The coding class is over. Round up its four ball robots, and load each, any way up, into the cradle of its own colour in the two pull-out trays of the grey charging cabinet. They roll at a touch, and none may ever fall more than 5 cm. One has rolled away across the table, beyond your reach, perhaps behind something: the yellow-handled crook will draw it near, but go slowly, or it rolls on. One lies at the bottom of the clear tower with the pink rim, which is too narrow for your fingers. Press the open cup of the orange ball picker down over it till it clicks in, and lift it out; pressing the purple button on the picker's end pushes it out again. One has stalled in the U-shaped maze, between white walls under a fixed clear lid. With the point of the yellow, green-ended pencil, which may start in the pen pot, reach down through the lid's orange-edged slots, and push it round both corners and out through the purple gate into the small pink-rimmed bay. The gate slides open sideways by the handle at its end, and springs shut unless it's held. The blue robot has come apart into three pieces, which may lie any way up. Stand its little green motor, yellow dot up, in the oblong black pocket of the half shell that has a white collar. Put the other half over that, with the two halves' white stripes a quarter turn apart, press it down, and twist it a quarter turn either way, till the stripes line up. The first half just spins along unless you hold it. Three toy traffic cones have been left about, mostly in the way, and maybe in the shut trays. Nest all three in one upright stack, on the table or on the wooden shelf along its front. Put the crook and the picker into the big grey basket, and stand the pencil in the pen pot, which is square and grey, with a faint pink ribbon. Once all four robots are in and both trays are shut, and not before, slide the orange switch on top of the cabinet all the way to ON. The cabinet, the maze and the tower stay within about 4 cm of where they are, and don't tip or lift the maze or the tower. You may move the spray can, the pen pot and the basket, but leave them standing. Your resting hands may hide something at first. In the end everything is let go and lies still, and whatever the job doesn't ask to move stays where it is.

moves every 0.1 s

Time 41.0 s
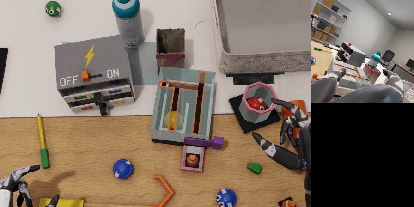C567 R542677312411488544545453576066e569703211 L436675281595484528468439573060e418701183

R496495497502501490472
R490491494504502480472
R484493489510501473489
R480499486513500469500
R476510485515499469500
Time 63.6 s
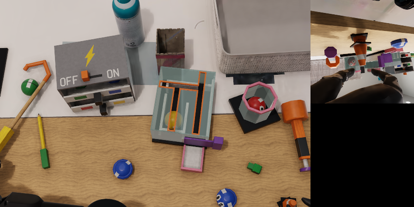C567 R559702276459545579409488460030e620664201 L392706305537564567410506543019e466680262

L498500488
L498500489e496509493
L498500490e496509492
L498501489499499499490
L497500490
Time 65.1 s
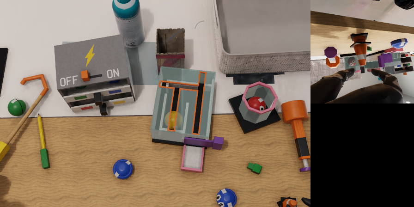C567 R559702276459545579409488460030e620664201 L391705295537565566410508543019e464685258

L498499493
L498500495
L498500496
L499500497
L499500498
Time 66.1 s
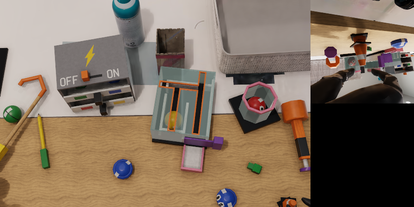C567 R559702276459545579409488460030e620664201 L391705294537565567410508543019e463686258

hold
hold
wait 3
R484486512495505503509 L503486500
R467472523489510507509 L506471499
R455464527489510508506 L504457502504501503490
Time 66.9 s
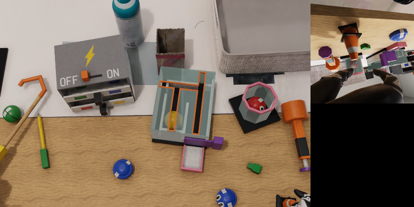C567 R553698281466554577406479474035e619665204 L392699293538565566410509543019e463684259

R452463529490509508500 L503452506510503506490
R450465530489509509500 L506448509516505510490
R449466532490510509500 L509445510519506513490
R447469533490510508500e474513555 L516446513520508514490e504506493
R444470532489509508500e469510562 L521449516519508514490e506509490
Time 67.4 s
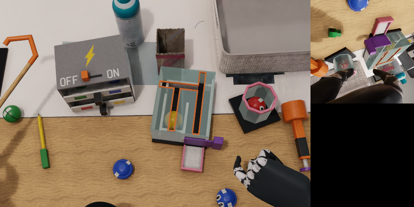C567 R533687296476569568407464503035e610672223 L396672298535548580416478550019e463682261

R445471534490509508500 L531459521514509513490
R444469537491511509500 L537467525511510512490
R442473536489511509500e445505562 L546477531507511510490e529501488
R440474535489510509500e441498561 L550484534503510508490e530502486
R442473536489510508500 L553494535498510506490
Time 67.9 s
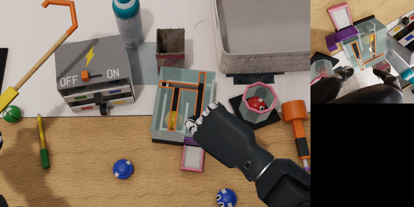C567 R510679314482581556415458532035e588675249 L414659310538544581430457556019e473683256

R442473535489511508500 L554500536495510505490
R441474534488512508500 L554502538493509504490
R440475533487511508500 L555501540492509504490e512501492
R440475532487511508500 L554504539490508503490
R440475531487511507500 L552508537488508503490
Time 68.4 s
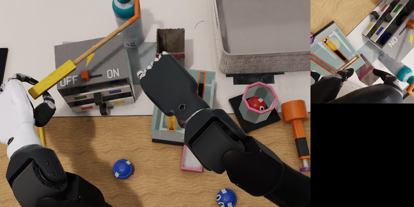C567 R487671332484590540431461560035e557668267 L438661327544558569440463570019e482681253

R441474528487511506500 L539507528490506502490
R441474526486511506500 L529503521493505502490
R451476519489508505500 L518501514495502501490
R460478512493505504500 L514501511496502500490
R473484508496503503500 L510500508
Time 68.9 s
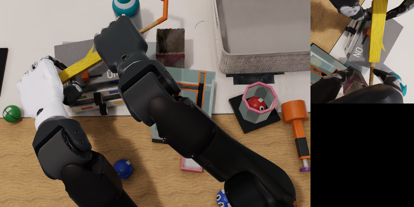C567 R468664343482595525444470577035e530652274 L448664335546566559444469577019e483679255

R481488506497503502500 L508500505498501501490
R489492503498502502500 L505500503
R494494500 L503499502e497502500
R497497500 L502499501e497502500
R499498500
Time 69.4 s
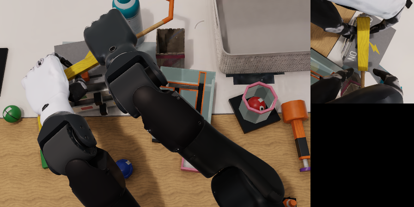C567 R465662344482596523446471579035e525647274 L450664335546567558445470578019e483679255

R499498500
R499498500
hold
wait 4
R498506500
R497511501501501500500
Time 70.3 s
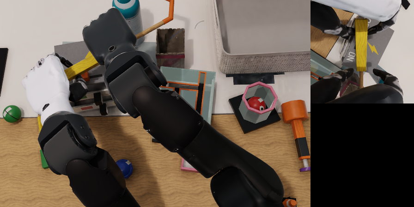C567 R464661344480595524447469579035e525648274 L451664336546567558445470578019e483679255

R497514500
R497513500501501499500
R498513500
R499513500
R499512500500501499500
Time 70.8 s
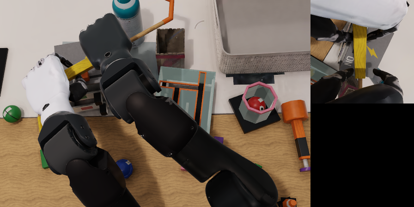C567 R462665344480595525447468579035e523649273 L451664336546567558445470578019e483679255

R500510501
R499508500
R500507500e496507496
R501506500500501500469e497507496
R500507498499500500469
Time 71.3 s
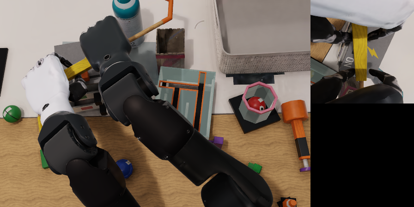C567 R461667345480595526449468579021e522651272 L450664336546567558445470578020e483679255

R500505499500499499488
R501503500500499499494
R501503500500500499494
R501503500500500499494
R501502500
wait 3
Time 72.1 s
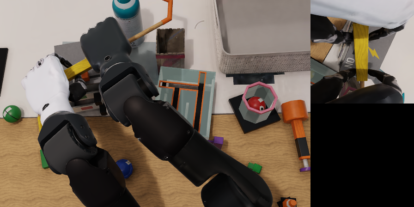C567 R461667344480595526449468580019e522651272 L450664336546567558445470578020e483679255

L500499500501500500525
L500499500501500500525
L500499500501500500515
L499501500500500500505
hold
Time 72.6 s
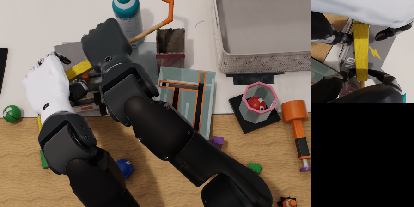C567 R462668345481595525449468580019e522652271 L450664336546567558445470578034e482679256

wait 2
L496488493
L492476486
L480472477505501505500
L470475472510503510500
R506503494506494498490 L458492469511503513500
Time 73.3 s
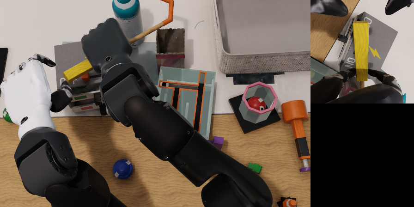C567 R461668344481595526447467578019e524653271 L445653327546564562453459578034e477681257

R513506488512488496490 L449505468510502515500
R522511480515482495490 L453512472506500513500e447536476
R531516478516481494490 L461511476504499511500e453529476
R535517468517478493490 L475508483502500508500
R536517460517475491490 L482506487501499506500
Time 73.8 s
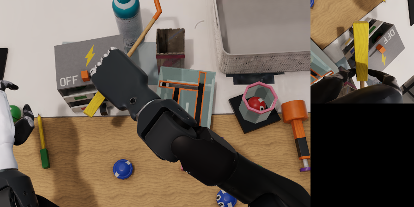C567 R468671330477587544421457543019e545667269 L429656317538564567463444574034e458693249

R537515455515474491490 L491503494501499503500
R538515454513476490490 L495501497
R535514453510477490490 L498501499e493502497
R532513452507477490490e562479497 Le492502498
R530515453505477489490e556468501
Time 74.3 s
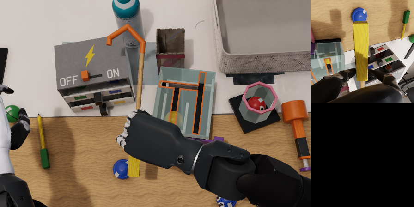C567 R481679304469583546406467497019e573668264 L427657316536564568464443573034e456695247

R532515458504478487490
R530521464500478485490
R526528466496478485490
R523538476493481484490e512453515
R522544487491483483490
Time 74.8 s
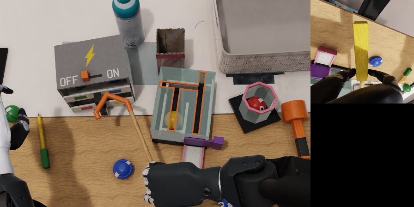C567 R491695284474593527409486461019e585653267 L427657316536564568464443573034e455695247

R517542501492487484490
R511537509493489486490 Le493501499
R504530509496492490490e469475519 Le493501499
R500523508499495494490
R498515504
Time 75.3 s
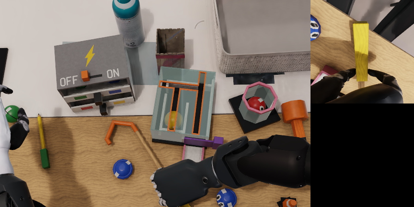C567 R497712285489598514414497449019e576641274 L427656316536564568464442573034e454696247

R498512501e489497504
R498509499e489493505
R499507500
R497502502
R498502502
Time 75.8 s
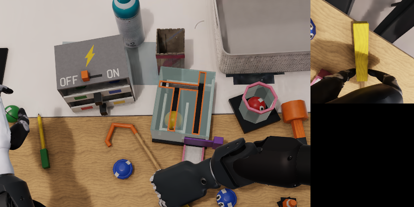C567 R496715285488598514414497449019e573640276 L427656316536564568464442573034e454696247

R499502501e492491504
Re492490504
hold
R499500502
hold
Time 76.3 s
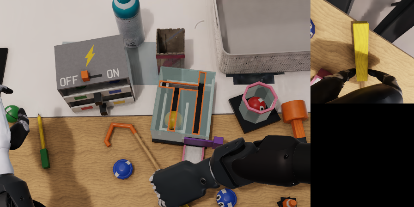C567 R496715285488598514414497448019e571637277 L427656316536564568464442573034e454696247

hold
R499500501500500500526
R500500500500500500526
R500500500500500500516
R500499500500500501505
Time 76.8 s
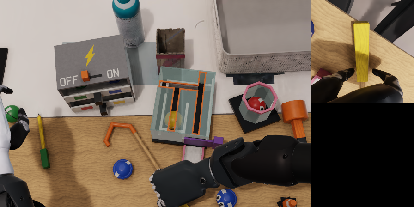C567 R496716286488598514414497448033e571637277 L427656316536564568464442573034e454696247

hold
hold
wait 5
R500488500502500501500
R501477500504500502500
R508479495513499508500
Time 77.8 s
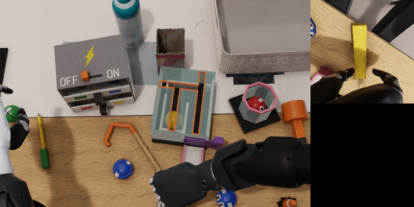C567 R496711285484597520415497447033e574636276 L427656316536564568464442573034e454696247

R514484491522499513500e535496488
R520494480523500515500e541511482
R523502472521500514500
R521507470520501515500
R520511471520502515500e541553460
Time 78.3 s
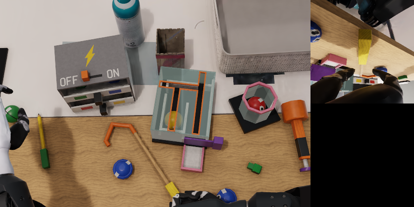C567 R501706278459569560418501443033e589643267 L427656316536564568464442573034e454696247

R516515477515503511500e534553459
R514517485510505509500
R509513490507503507500
R506510493504502504500
R504506497502502502500e509516482
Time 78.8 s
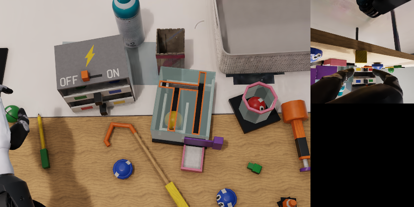C567 R504710272452551571417499444033e598659255 L427656316536564568464442573034e454696247

R503503500e508511486
R504504500
R503504499
R502503500
R502502501
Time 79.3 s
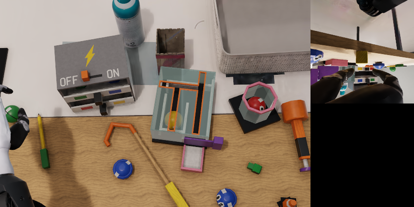C567 R505710272453551572416498446033e599661252 L427656316536564568464442573034e454696247

R501501501
hold
hold
hold
R499505501
R498508501
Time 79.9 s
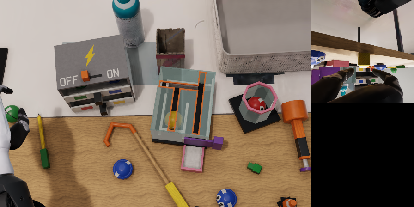C567 R506712273454552572416500446033e599662251 L427656316536564568464442573034e454696247

R498508501
R496507499e502516486
R496506500499499501500e503518483
R498508499
R499507499
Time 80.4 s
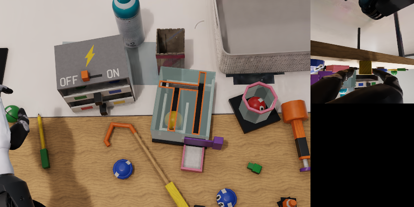C567 R505715274454552572416500446033e600666247 L427656316536564568464442573034e454696247

R497505499
R497502499500499500471e501510489
R497500499500499501471e502509490
R499501498499501501488
R499500497499500501494
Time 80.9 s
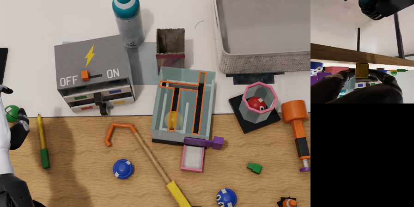C567 R505716274453552572416500446019e600669245 L427656316536564568464442573034e453696246

R499500498499500501494
R499500499500500500494
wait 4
R500485500 L501503501501503508495
R500471501500501500490 L502507502502506516495
R499454498505504505490 L504513502503509523500
R500443499512509508490e514499484 L505518502503510526500
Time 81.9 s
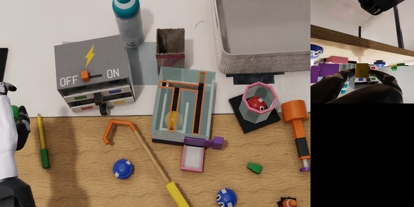C567 R504705273455548575414500449019e603666245 L428657317527566570484431571034e447700239

R506441503512511510490e516501480 L508524502503511529500
R514445509509512510490 L511527503503511531500e459512457
R523453524507513507490 L515531504503512531500e454507459
R527456533506512505490 L517533505503513532500
R531463541504511503490 L519534506503513532500
